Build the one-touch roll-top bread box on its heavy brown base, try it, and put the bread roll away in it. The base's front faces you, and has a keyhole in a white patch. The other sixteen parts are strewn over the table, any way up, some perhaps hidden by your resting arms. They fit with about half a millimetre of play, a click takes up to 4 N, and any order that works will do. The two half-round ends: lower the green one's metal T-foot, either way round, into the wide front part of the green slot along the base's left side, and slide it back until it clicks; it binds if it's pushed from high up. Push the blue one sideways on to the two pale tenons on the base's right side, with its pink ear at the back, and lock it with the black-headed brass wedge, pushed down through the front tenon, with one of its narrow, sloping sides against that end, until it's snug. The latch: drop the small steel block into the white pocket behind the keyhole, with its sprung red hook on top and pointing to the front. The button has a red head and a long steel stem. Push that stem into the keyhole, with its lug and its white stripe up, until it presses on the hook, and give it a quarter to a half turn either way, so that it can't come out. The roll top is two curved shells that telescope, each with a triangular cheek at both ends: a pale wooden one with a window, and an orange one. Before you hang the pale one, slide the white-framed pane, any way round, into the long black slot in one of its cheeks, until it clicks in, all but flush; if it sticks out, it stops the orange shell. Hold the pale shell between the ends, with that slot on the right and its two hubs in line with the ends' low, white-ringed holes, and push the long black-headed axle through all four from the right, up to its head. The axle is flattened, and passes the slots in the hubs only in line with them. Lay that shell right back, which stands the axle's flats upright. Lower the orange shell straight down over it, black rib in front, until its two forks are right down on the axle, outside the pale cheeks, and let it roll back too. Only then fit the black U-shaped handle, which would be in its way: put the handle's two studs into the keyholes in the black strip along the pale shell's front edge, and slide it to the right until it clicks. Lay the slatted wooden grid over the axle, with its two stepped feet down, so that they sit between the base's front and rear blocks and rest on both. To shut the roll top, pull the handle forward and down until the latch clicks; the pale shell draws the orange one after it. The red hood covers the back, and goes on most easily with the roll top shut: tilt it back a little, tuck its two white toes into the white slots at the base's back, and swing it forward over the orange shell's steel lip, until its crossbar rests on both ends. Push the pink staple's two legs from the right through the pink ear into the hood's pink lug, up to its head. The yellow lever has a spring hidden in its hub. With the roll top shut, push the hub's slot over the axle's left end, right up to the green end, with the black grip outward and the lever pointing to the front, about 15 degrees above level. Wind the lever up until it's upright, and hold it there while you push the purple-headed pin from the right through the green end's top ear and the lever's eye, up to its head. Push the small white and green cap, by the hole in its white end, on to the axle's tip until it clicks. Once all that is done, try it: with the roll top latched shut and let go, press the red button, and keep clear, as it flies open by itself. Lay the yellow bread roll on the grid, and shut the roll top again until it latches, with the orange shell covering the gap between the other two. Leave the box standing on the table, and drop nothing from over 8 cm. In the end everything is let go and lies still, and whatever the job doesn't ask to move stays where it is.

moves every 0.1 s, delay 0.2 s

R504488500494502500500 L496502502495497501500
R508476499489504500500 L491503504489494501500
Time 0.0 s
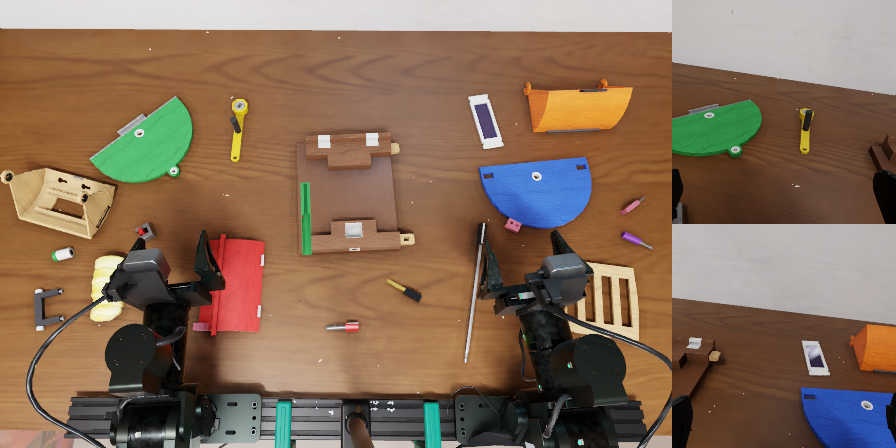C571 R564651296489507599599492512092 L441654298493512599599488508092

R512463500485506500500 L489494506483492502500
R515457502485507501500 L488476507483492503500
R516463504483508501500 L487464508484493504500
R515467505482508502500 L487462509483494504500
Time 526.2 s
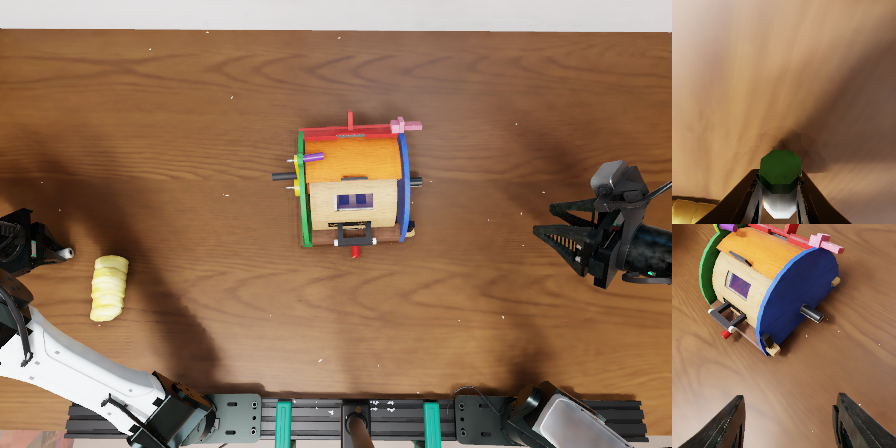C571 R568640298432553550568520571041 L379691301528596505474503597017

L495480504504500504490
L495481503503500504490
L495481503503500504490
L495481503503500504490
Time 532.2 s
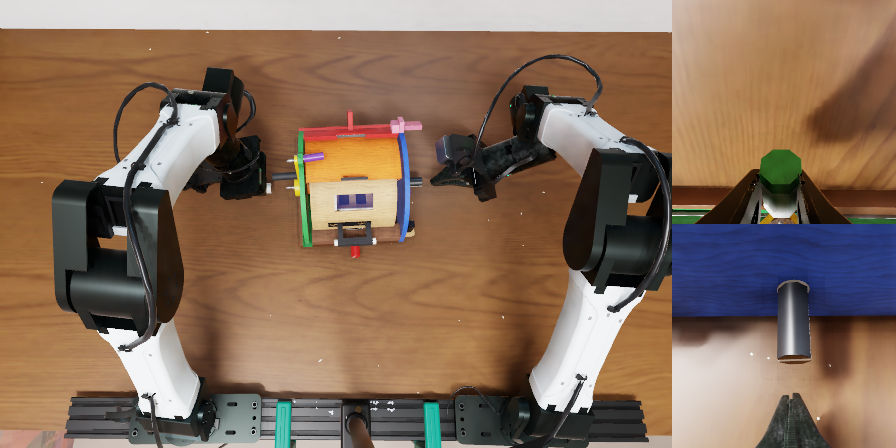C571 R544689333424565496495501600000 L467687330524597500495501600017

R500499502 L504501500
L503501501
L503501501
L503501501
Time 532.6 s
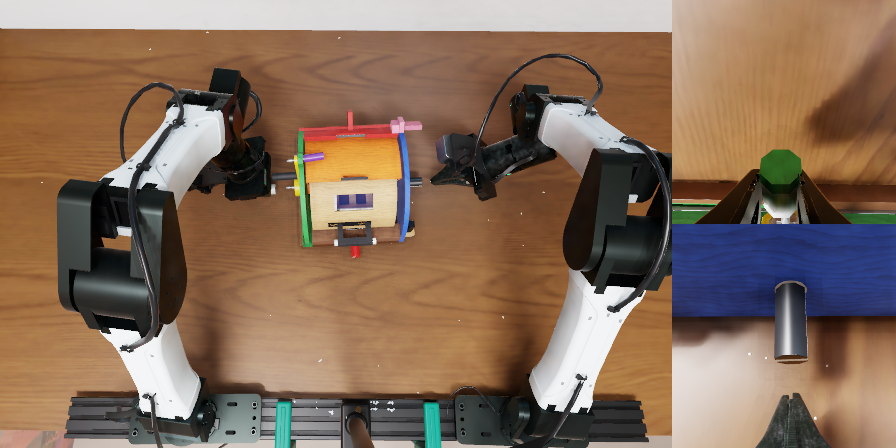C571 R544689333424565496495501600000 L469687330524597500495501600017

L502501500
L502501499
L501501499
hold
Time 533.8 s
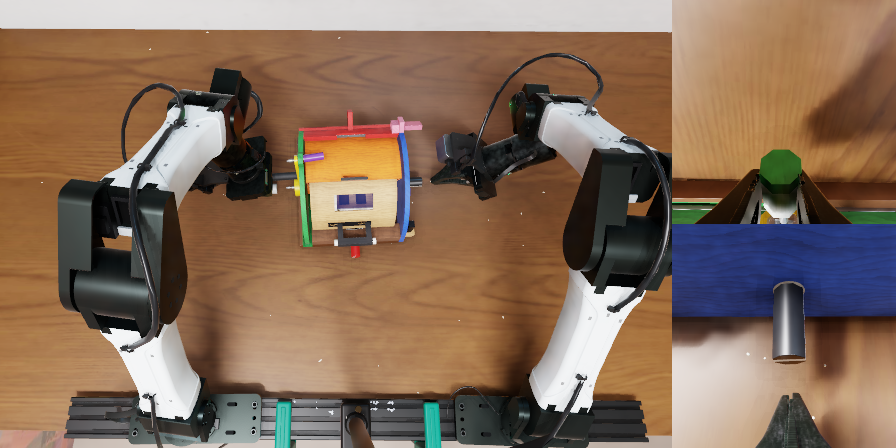C571 R544688333424565496495500600000 L470687330525597501495500600017

R494499498 L506501500
R496499497 L507501500
R496499497 L509501500
R495499496 L509501501
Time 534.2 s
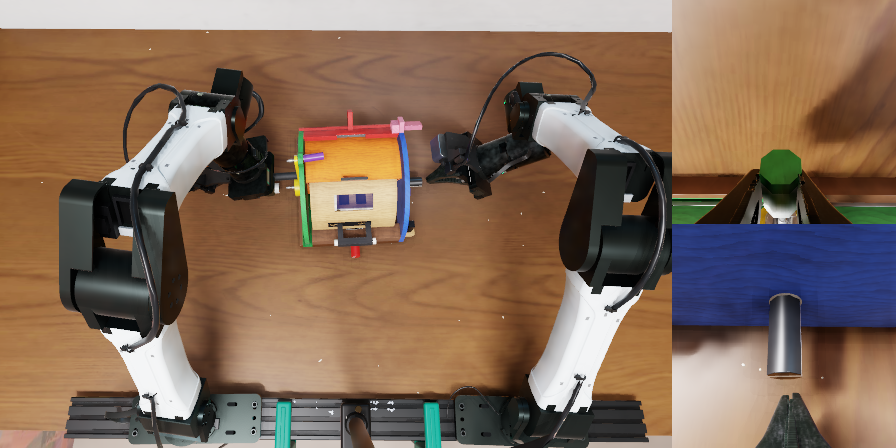C571 R542689334424565496494500600000 L471687330526597501496500600017

R496499496 L506501502
R497499495 L502501502
R499499495 L500501503
R500499495 L500501503
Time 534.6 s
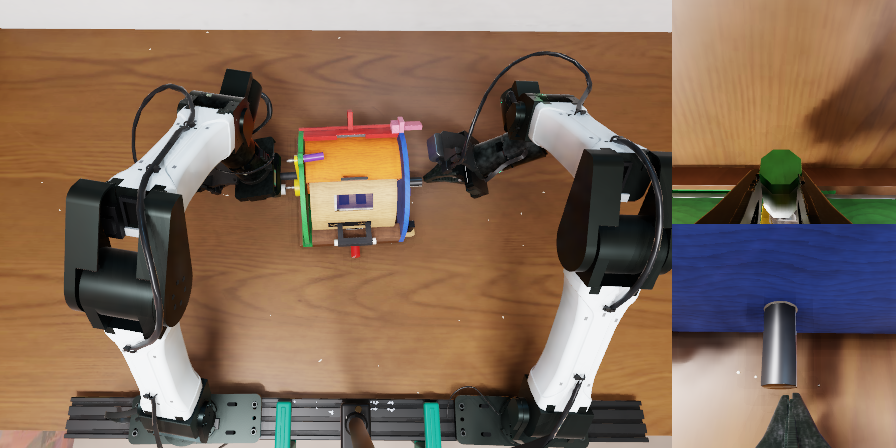C571 R541689334425565496495499600000 L473687329526596501496501600017

R500499494 L500501503
R500499495 L500501503
R500499495 L500501503
R500497497 L500501503
R500496498 L500501503
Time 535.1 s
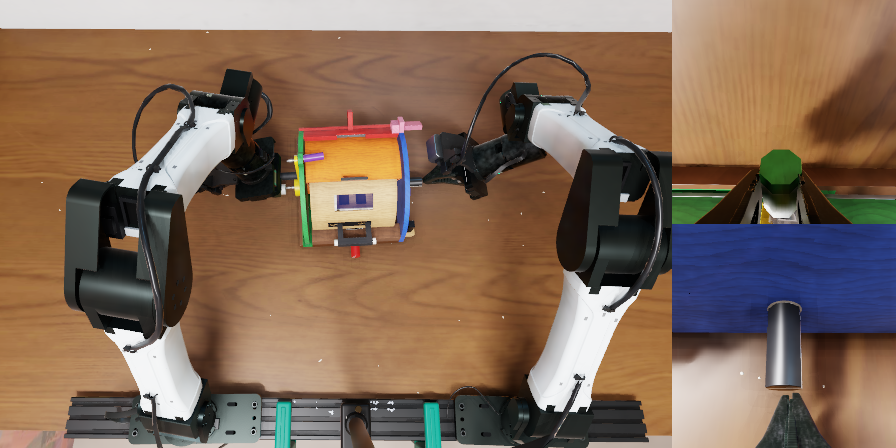C571 R541689334424565496495501600000 L473687329526596501495501600017

R500495500 L500501503
R500495501 L500501502
R500495501 L500502501
R500497501 L500502500
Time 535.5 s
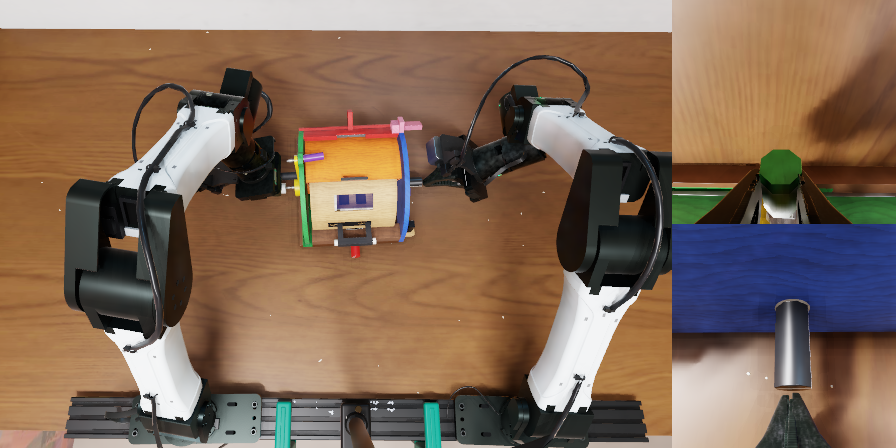C571 R541689333424565495495502600000 L474687330526596501495500600017

L500502500
hold
L502500500
L504500500
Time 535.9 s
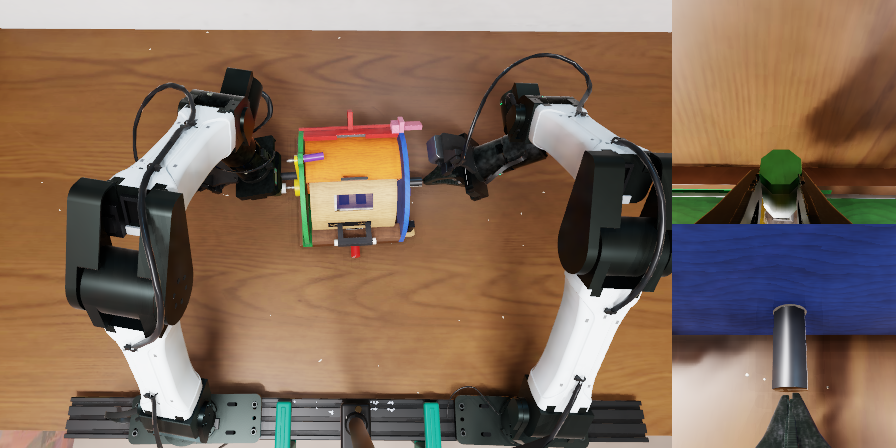C571 R541689333424565496495501600000 L474687330526596501495500600017

L506500500
L507500500
L505500500
L503500500
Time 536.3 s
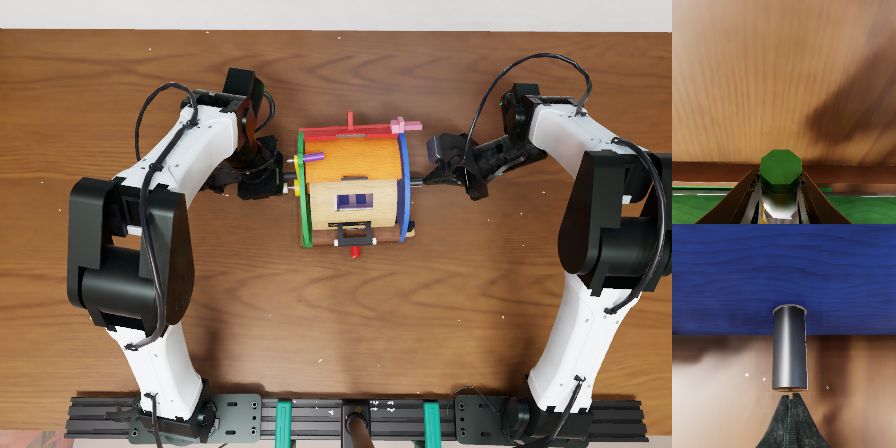C571 R541688333424565496495501600000 L475687330526596501495500600017

hold
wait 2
R496501500 L505500500
R493501500 L508500500
R494501499 L507500500
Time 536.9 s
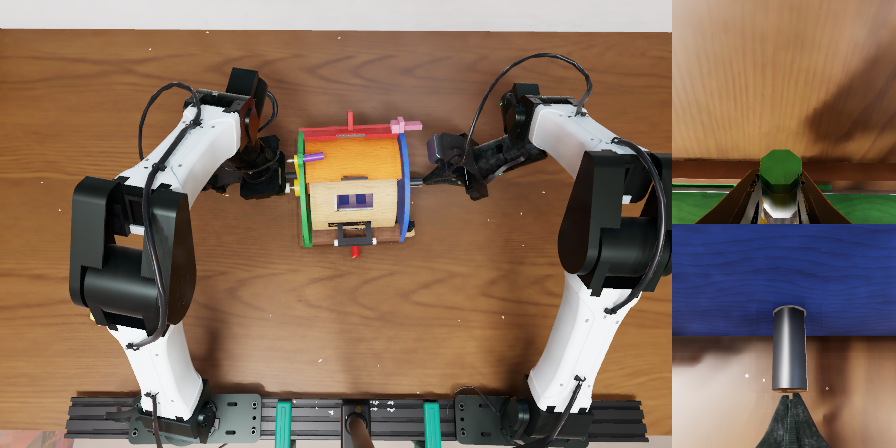C571 R541688333424565496495501600000 L475687330526596501495501600017

R492500497 L508500500
R490500496 L510500500
R490500496 L509500500
R490500496 L508500500
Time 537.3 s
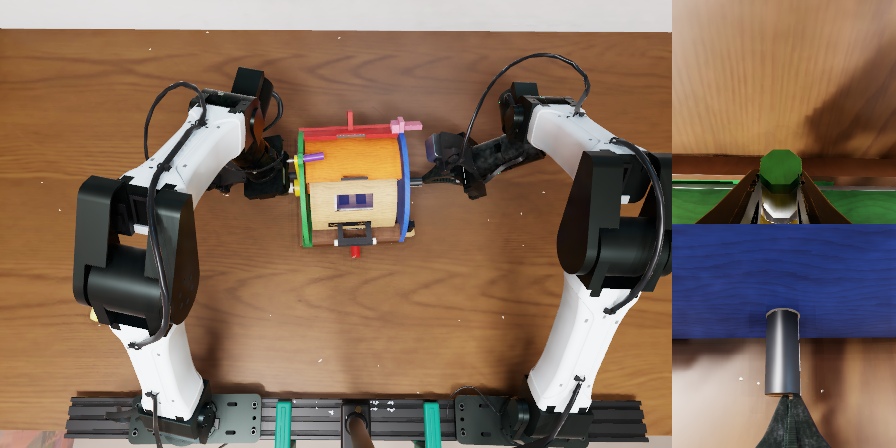C571 R540689334424565497496500600000 L477687330526597501495500600017

R490500496 L511500500
R490500496 L512500500
R490500496 L512500500
R490500496 L512500500500501497490
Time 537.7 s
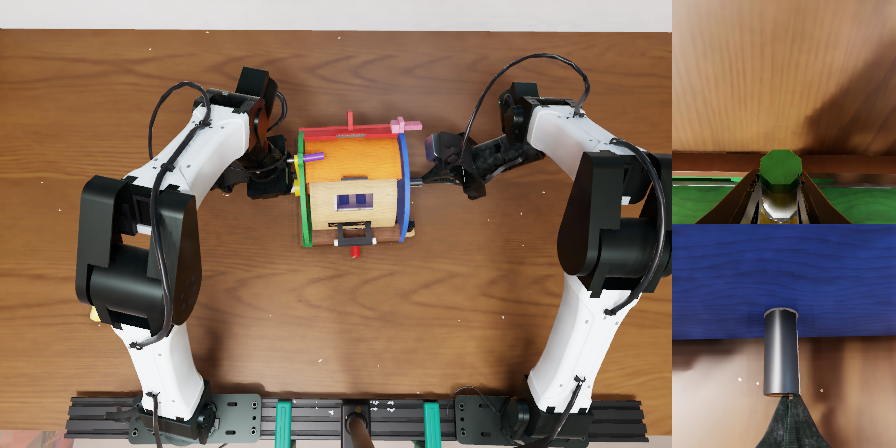C571 R540689334425566498497501600000 L478687331524597501494500600017

R490499496 L512500500501501496490
R491499496 L512500500500501496490
R491499496499498503500 L512500500500502496490
R491499496499498503500 L512500500500502496490
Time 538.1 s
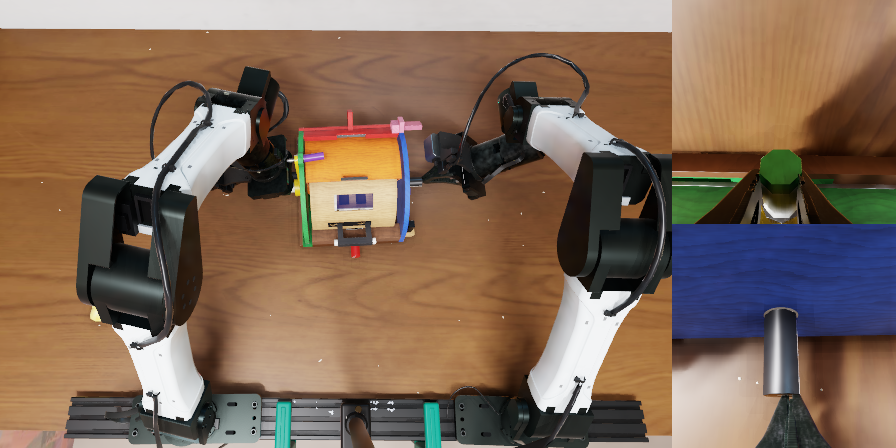C571 R540689334426567498497500600000 L478687331523597501494500600017

R491499496499498503500 L512500500500502496490
R491499496499498503500 L512500500501502497490
R491499496499498503500 L512500500501502496490
R491499496500498503500 L511500500500502496490
R491499496500498503500 L511500500500502496490
R491499496499498503500 L512500500501502496490
R491499496499498503500 L512500500501502496490
R491499496499498503500 L511500500500502497490
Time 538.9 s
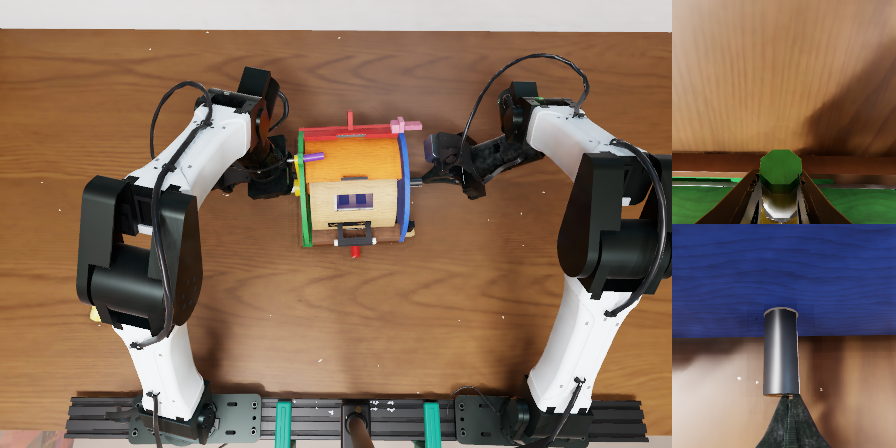C571 R540689334426567498497500600000 L478687331523597501494500600017

R495500498500499502500 L505500500500500498490
R499500499500500501500 L500500500500500499490
R500500500 L498500500500499500490
R503500500 L498500501500500500514
R506500500500500500500 L498500501500500500509
R508500502 L498500500500500500506
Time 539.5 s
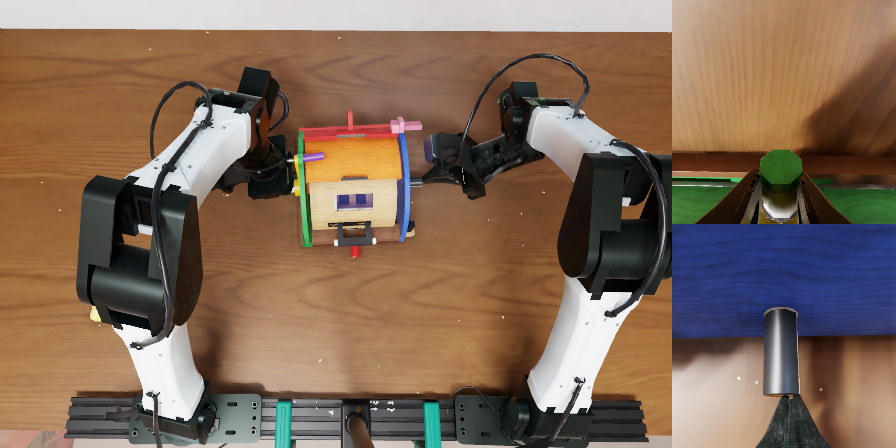C571 R540689334426567498497499600000 L478687331523597501494500600017

R511500502 L494500499
R514500502 L493500499
R516500503 L493500499
R515500505 L494500499
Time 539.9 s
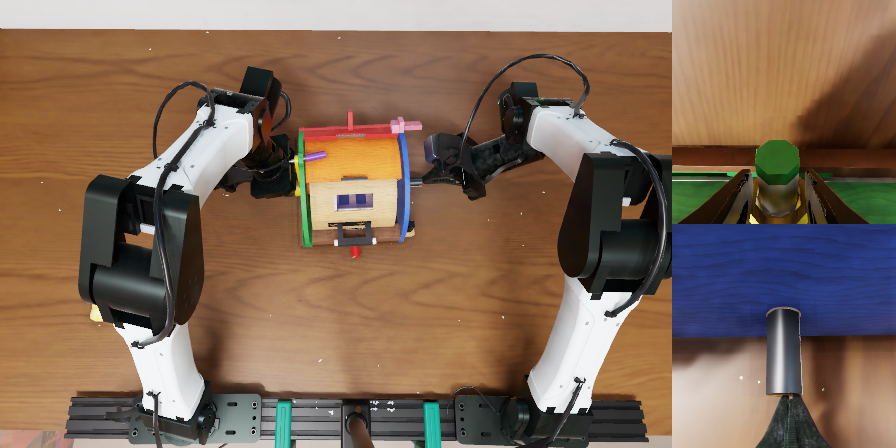C571 R540689333426567497496500600000 L479687331525597501494500600026

R514501507 L494500499
R514501508 L495500499
R514501508 L496500499
R514501508 L497500500
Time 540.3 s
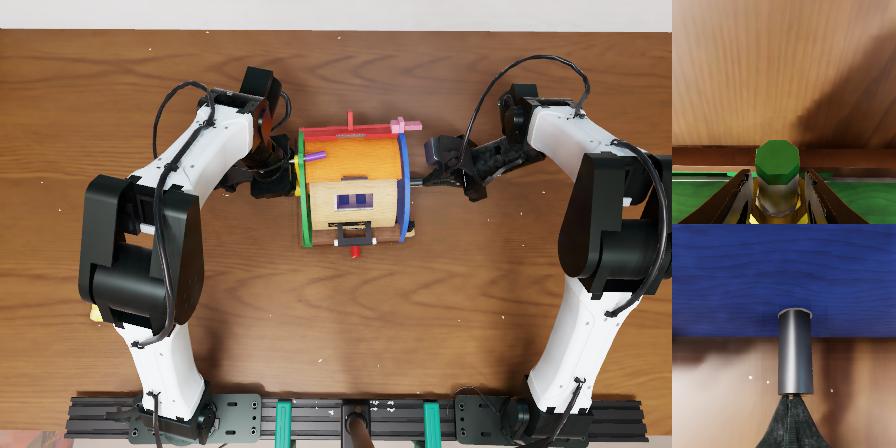C571 R540689332426567496495500600000 L479687331525597501494500600026

R514501508501503499500 L497500500
R512503506 L497500500
R508505502 L497500500
R504505501 L498499500
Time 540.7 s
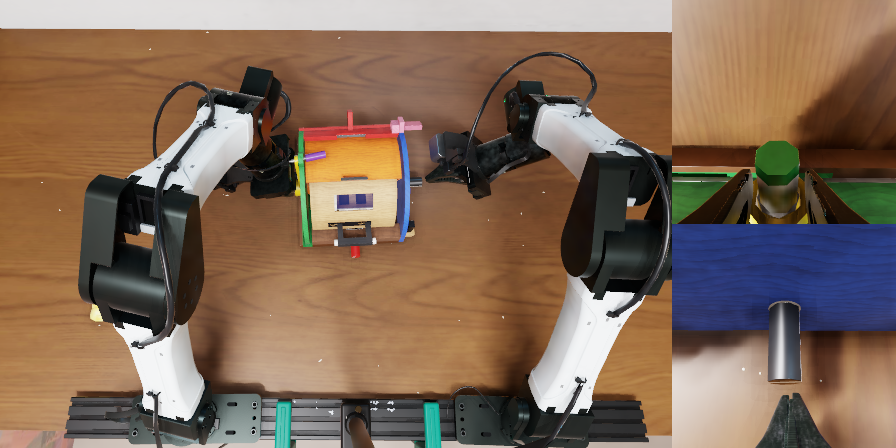C571 R542688334425566498496499600000 L479687331525597502494500600026

R502505500
R502505499
R502504499
R502503499
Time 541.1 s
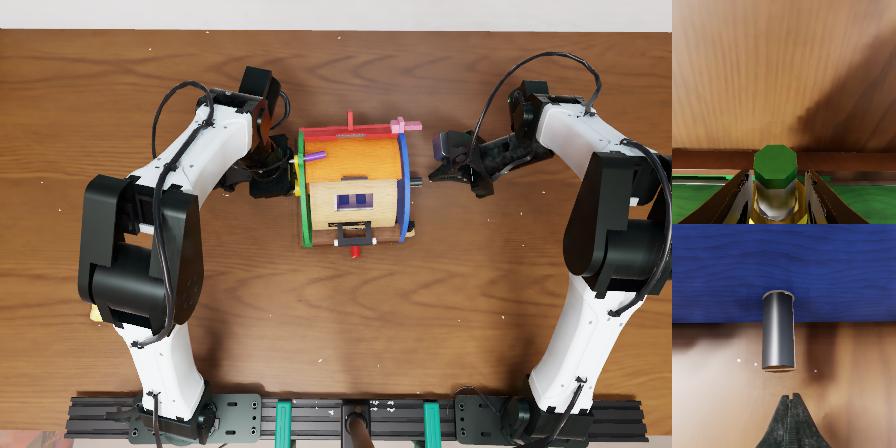C571 R543688334425566499497498600000 L478687331524597502494500600026

R501502500
hold
hold
hold
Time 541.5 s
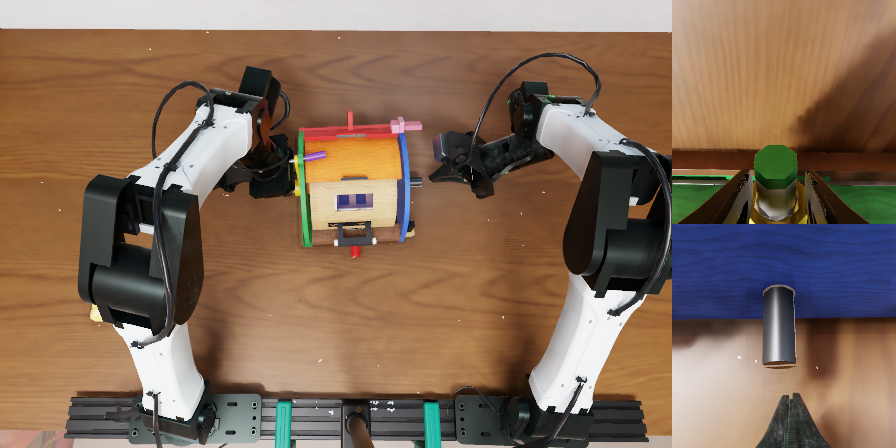C571 R544688334426567499497499600000 L478687331524597502494500600026

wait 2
R503485500 L499498500501500499500
R505470500 L498496500501500497500
R506467502 L498496500501500497500
R501459505505499499538 L499495498501501496500
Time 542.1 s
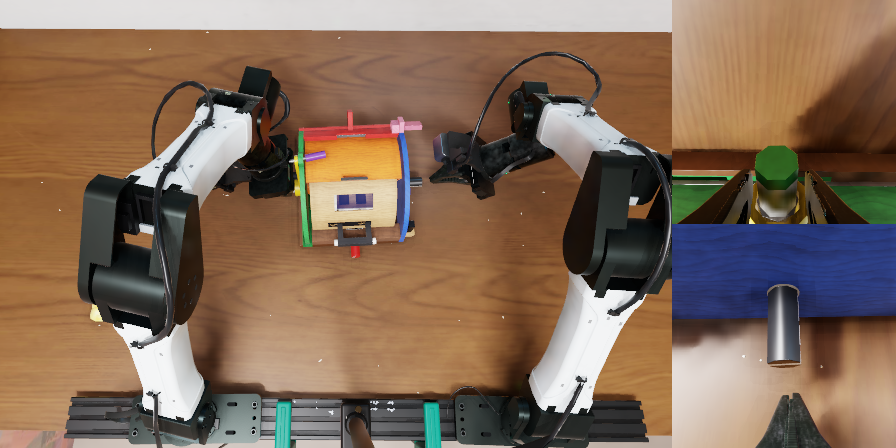C571 R544687333426567497497502600000 L478687331524597502494500600026

R496450504506499499538 L501493497501501495500
R492441504507498498522 L502492497501501495500
R492452504508499499500 L503493498501501495500
R485456503507499498500 L503492497501501495500
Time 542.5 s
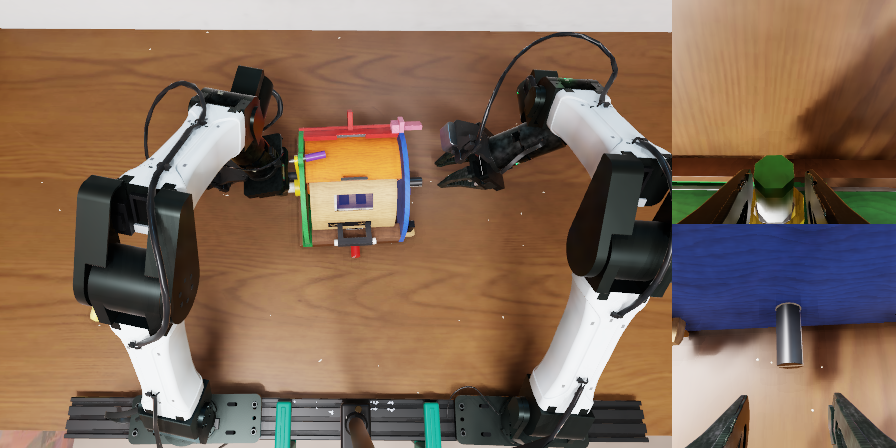C571 R545679333426567495498505600038 L476687331525597502494500600026

R478457499503499498500 L503491496500501494500
R472451499503499498500 L502488497501501493500
R479458500504500499500 L503490497501501494500
R476461499504500499500 L504489497501501493500
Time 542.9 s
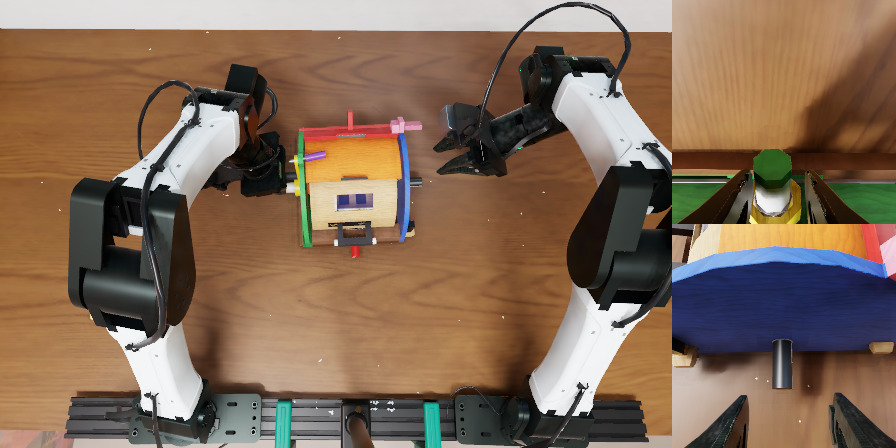C571 R541669335427569496496502600038 L476686332528596503494499600026

R471463496502500498500 L504489495500501493500
R464461496 L503488495500501492500
R472465495 L504490496500501493500
R471467494 L505490496500501493500
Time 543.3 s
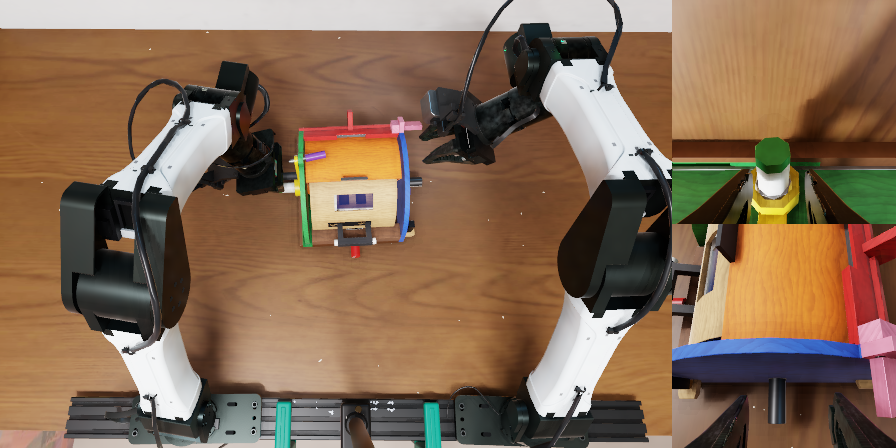C571 R535662335429570496495501600038 L475684332531595503494499600026

R468469494 L505489496500501493500
R461468494502502499500 L504486497501501492500
R468470495503501500500 L504487498502501493500
R468473494503502500500 L506485498502501493500
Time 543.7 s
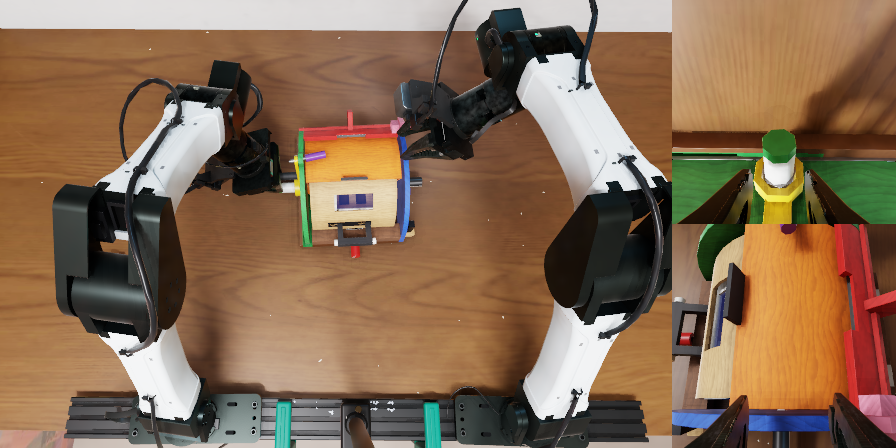C571 R524656334430571494494502600038 L475682331536593502494500600026

R465477495503502501500 L507483497501501493500
R462478494502502501500 L507482497500501493500
R468478492 L507483500501501494500
R474484494 L507485504503501495500
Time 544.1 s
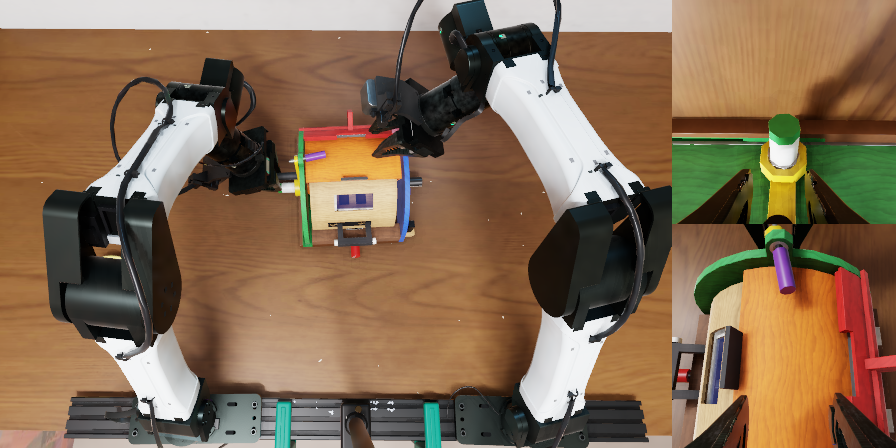C571 R513654334430572494494502600038 L475679330540592501495501600026

R479489496502502501500 L506486506504500496500
R481493495 L506487506504500496500
R482495492 L506488505504500497500
R485497490 L505488505504500497500
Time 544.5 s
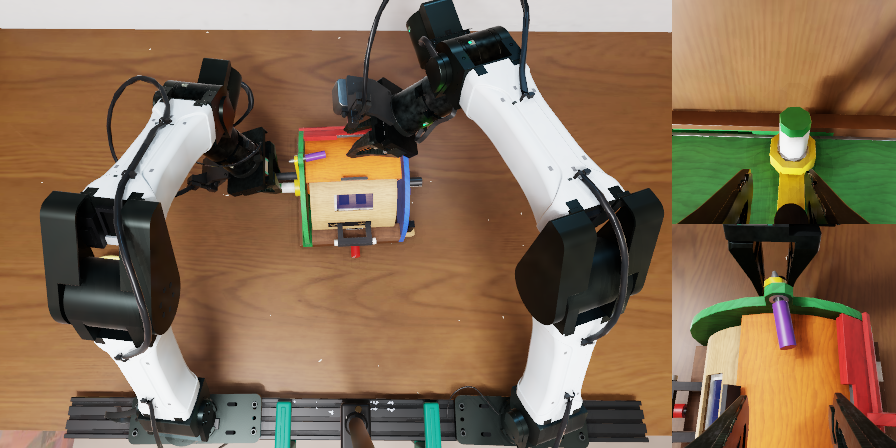C571 R505653334430571496494501600038 L475678329541591500495502600026

R489500491 L504490504503500497500
R492502492 L504493503
R493502492 L502497502
R492503491
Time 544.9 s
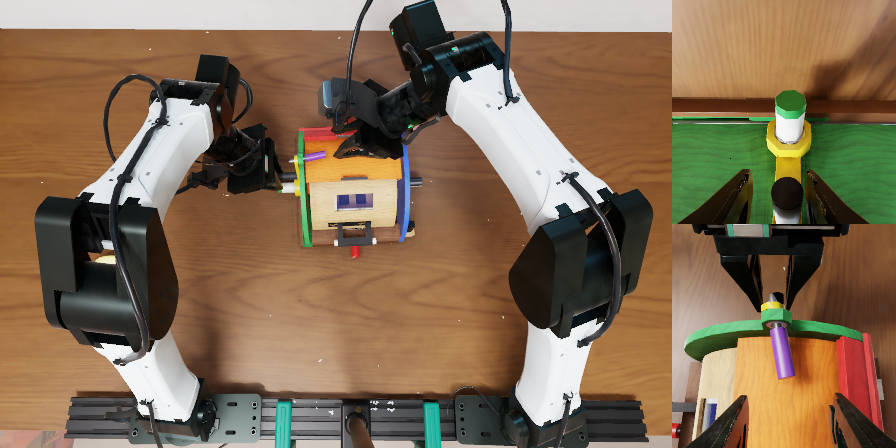C571 R500653334430571497495499600038 L476676329543590502495500600026

R492504491
R493503491
R495500492
R497499492
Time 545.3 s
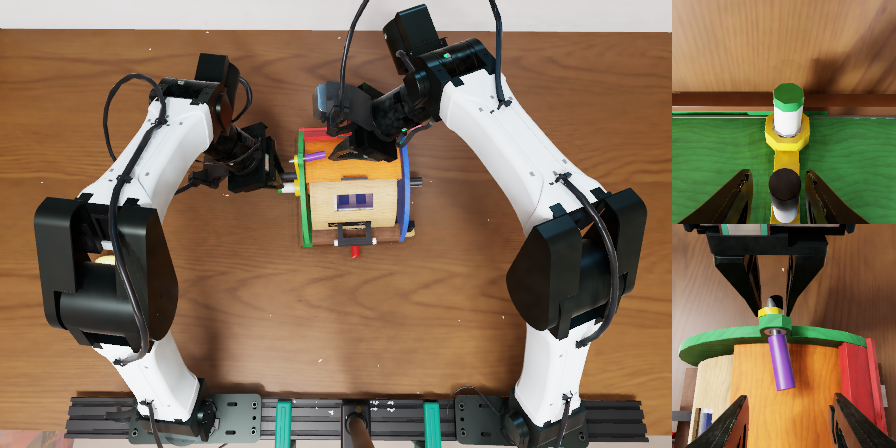C571 R498655333430571497495499600038 L476675330544590502495500600026

R497498493
R497498493
R497498493
R498497493
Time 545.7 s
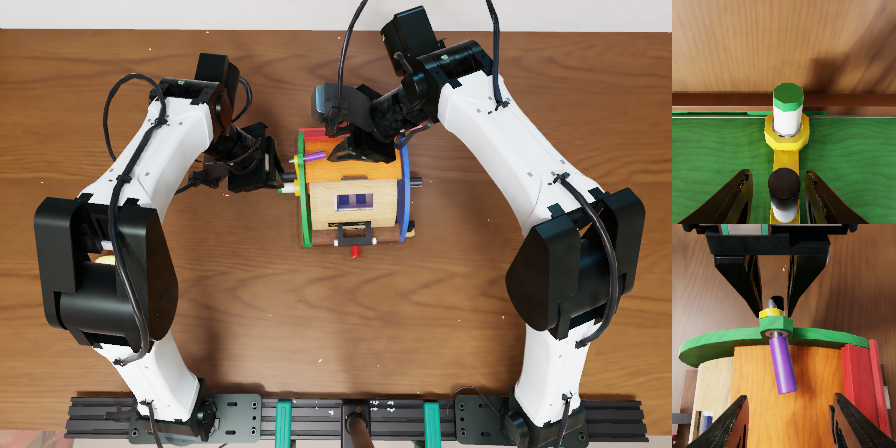C571 R497656333430571497495500600038 L476675330544590502495500600026

R499495496
R500493498
R500492499
R500493499
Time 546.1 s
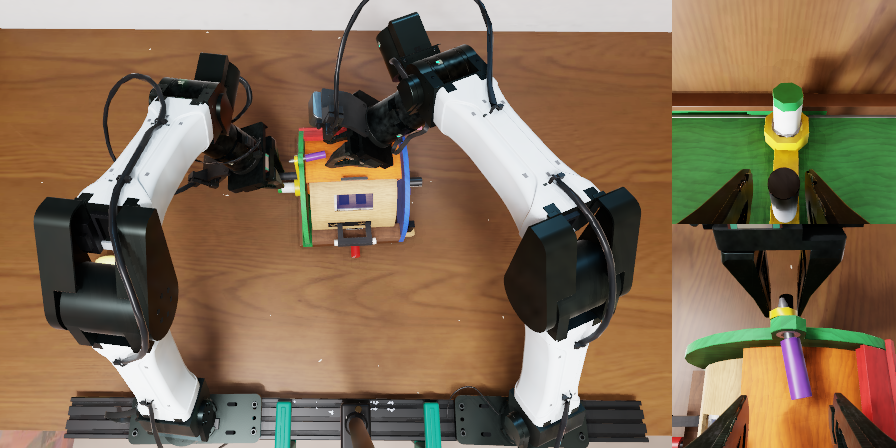C571 R497657332430572495495502600038 L476675330544590502495500600026

R500497500
hold
hold
hold
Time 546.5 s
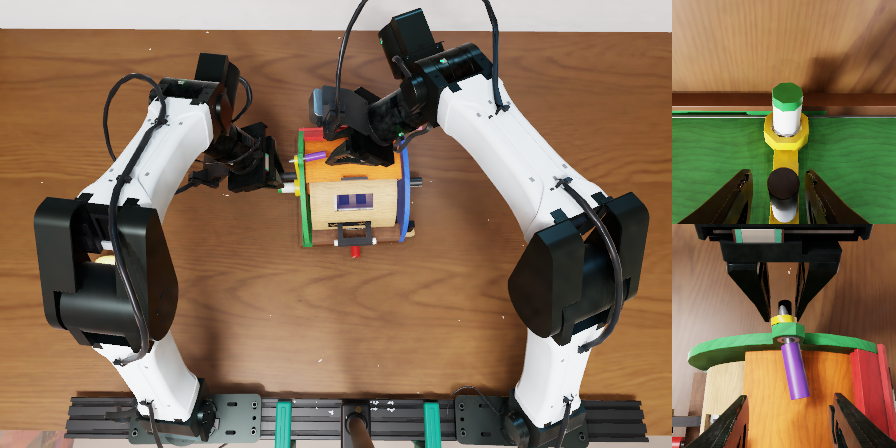C571 R497655331430571497495500600038 L476675330544590503495500600026

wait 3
R497504500 L500501502500500500519
R495507500 L500501503500500500519
R493509499 L500501502499500500510
R493512498 L500503501
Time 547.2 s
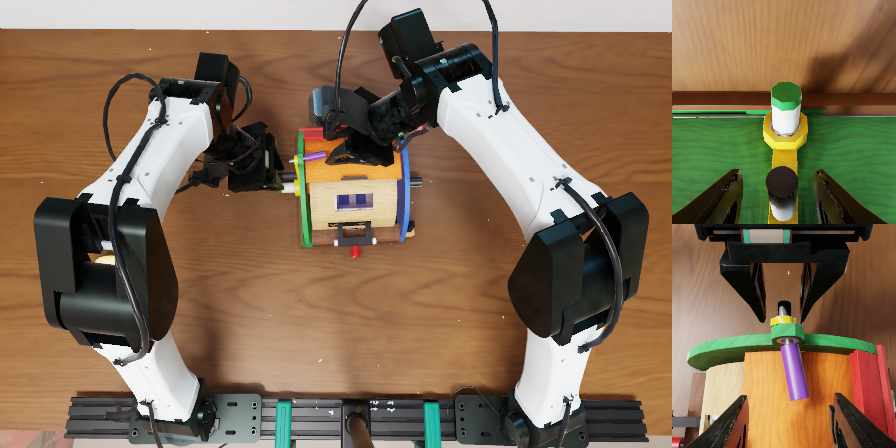C571 R496655332429571497495499600038 L476675330544590503495499600039

R494513499 L500504499
R495513500 L499506497
R497513500 L499507497
R496515500 L499507497
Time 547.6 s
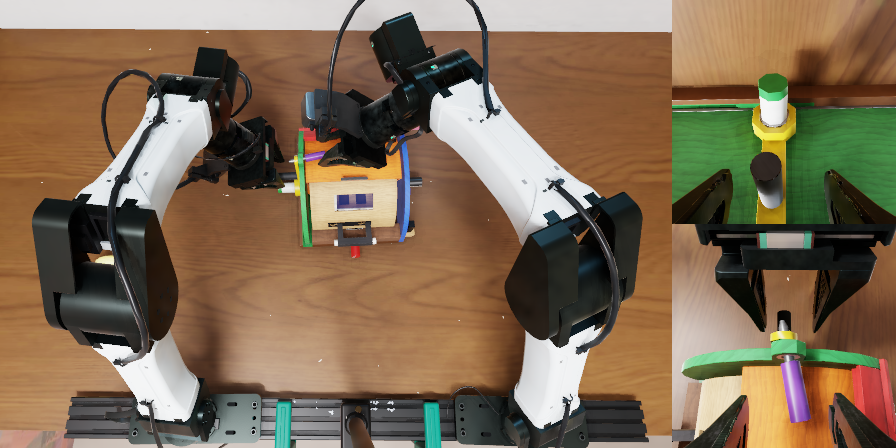C571 R494656331429570498494498600038 L477674332544589505495497600044

R495516500497501499500 L500507498
R496516499497500499500 L500507497
R498516499496500499500 L500506498
R500515500497501498500 L500504498
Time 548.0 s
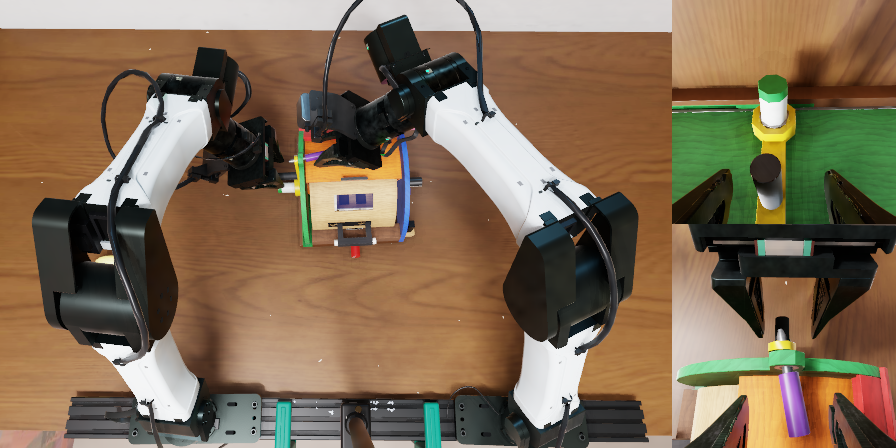C571 R492656331429570498494497600038 L476674332544589504495498600044

R500514500497501498500 L500502499
R500514500496501498500
R500513500497500499500
R500512500497500499500
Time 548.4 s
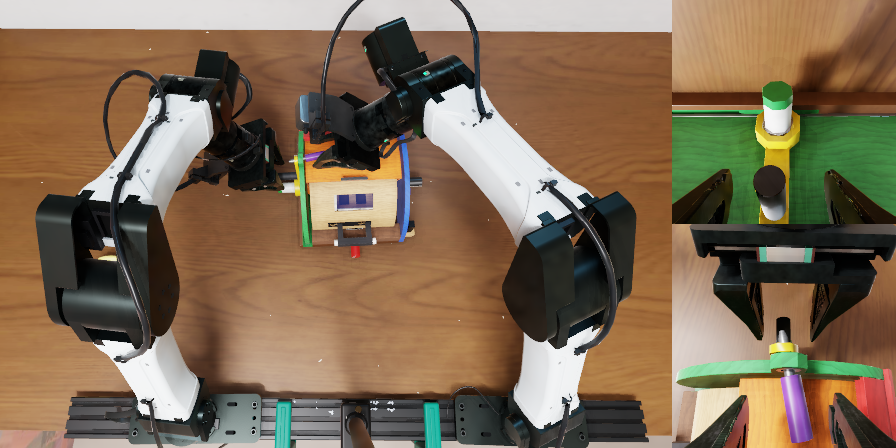C571 R492657331429570498495497600038 L476675331544590503495499600044

R500509500
R500505500
hold
hold
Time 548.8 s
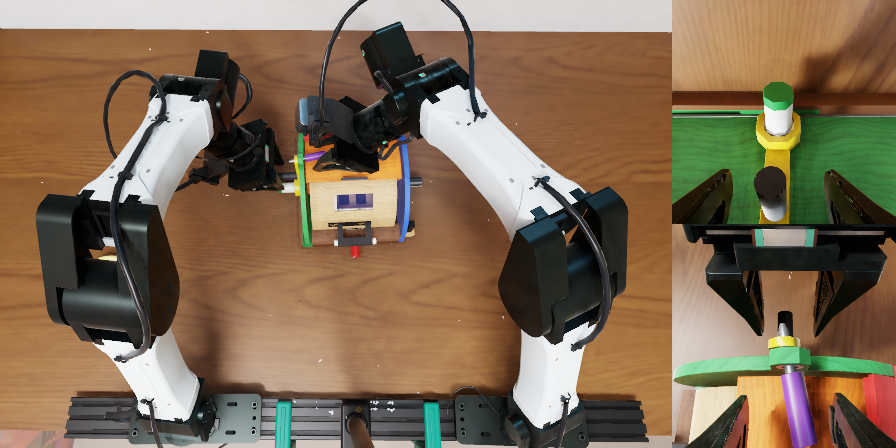C571 R492660331429571497495500600038 L476675331544590503495499600044

hold
R500500500500500500493 L500500499
R500500500500500500493
R500500500500500500466 L500500499500500500460
R500500500500500500469 L500500499500500500460
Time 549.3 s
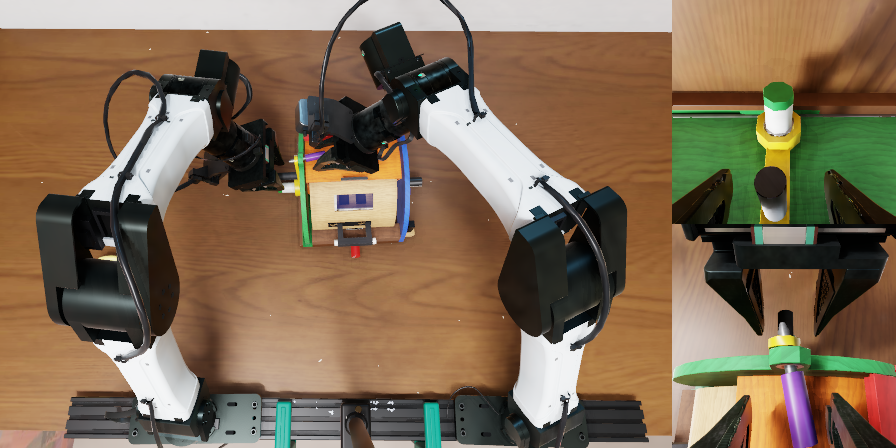C571 R492660331429571496495500600033 L476675331544590503495499600044

R500500500500500500490 L500500499500500500480
R500500499500500500491 L500500500501500500489
R500500500500500500491 L500500500501500500489
R500500500500500500491 L500500499501500500489
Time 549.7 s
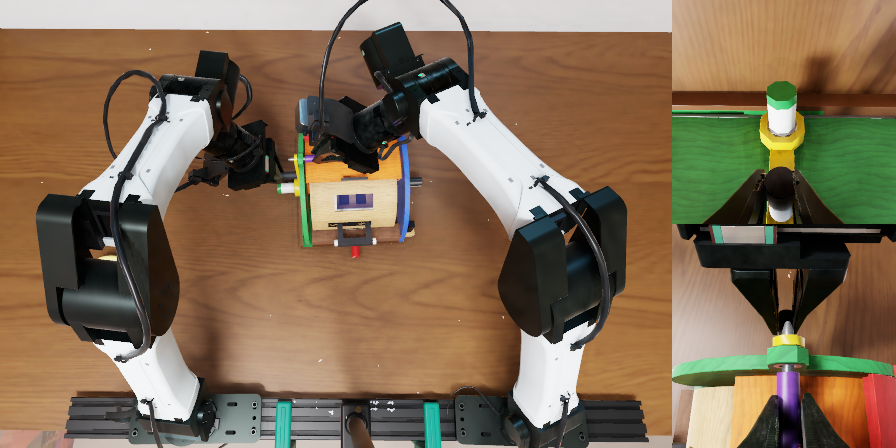C571 R492660331429571497495500600010 L476675330544590502495500600013

hold
hold
hold
hold
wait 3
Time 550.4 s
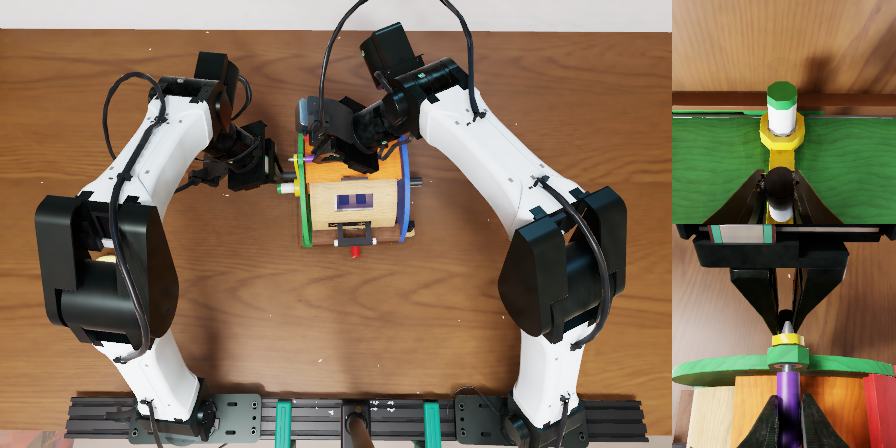C571 R492660331429571497495500600010 L476675330545589503495500600013

hold
R499500499 L502500499
R499500499500500499491 L504500499
R498500499 L504500499
R497500499500501498491 L502500500
R497500499 L502500500
R497500499501501497491 L502500500
R496500500502501496491 L502500500
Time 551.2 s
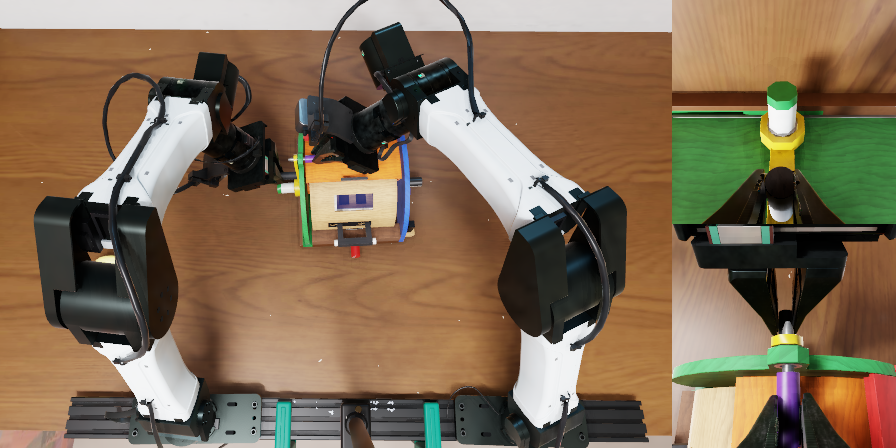C571 R492660331429571497496500600010 L476675330545589503495499600013

R496500500502501496491 L502500500
R496500500502501496491 L502500500
R496500500502501495491 L502500500
R497500500502501496491 L502500500
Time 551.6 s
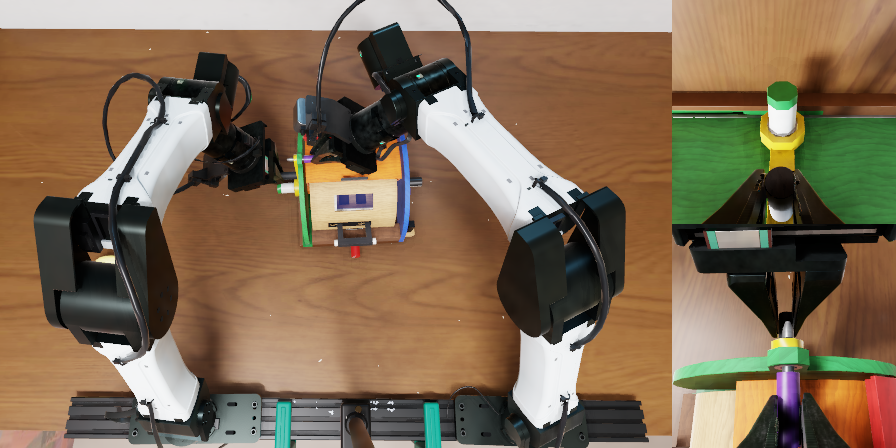C571 R491660331430571497497501600010 L476675330545589503495499600013

R497500500503501496491 L502500500
R498500500502501497491 L503500500
R499501500502500497491 L502500500
R498500499502500497491 L502500500
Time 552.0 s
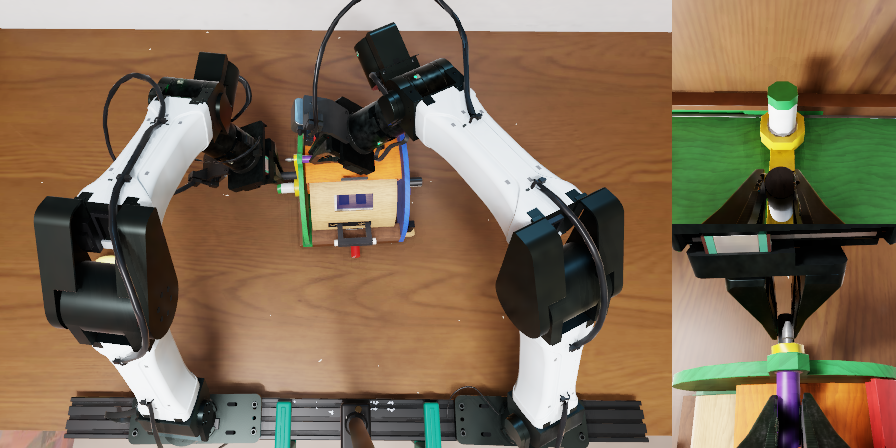C571 R491660331430572497497501600010 L476675330545589503494500600013

R498500500502500497491 L502500500
R498500500502500497491 L502500500
R498500500502500497491 L502500500
R498500500502500497491
R498500500502500497491
R498500500502500497491
R498500500502500498491
R498500500502500498491
R499500500502500498491 L501500500500501500519
R500500500502500497491 L501500500500501500519
R501500500502500498527 L501500500500501500520
R502500501501501498527 L495500501499499500506
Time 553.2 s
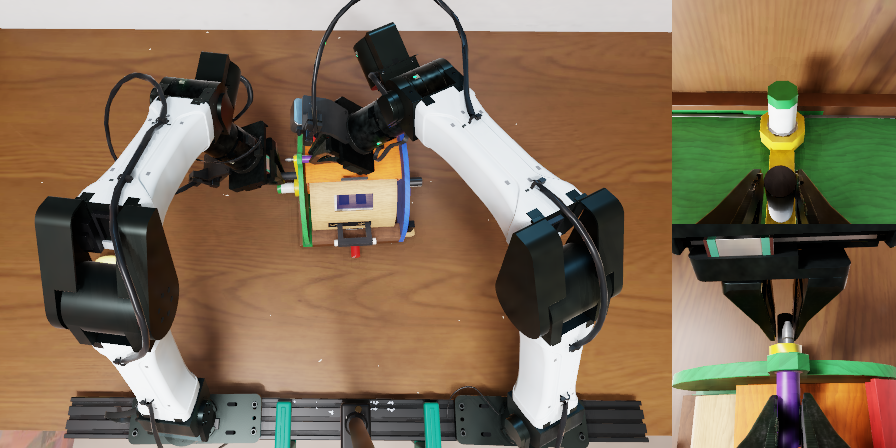C571 R490660331431572498497500600010 L477675330544590503495499600023

R502499500500500499519 L493500502
R503497501 L495500502
R503496503 L496500502
R502495503 L496500503
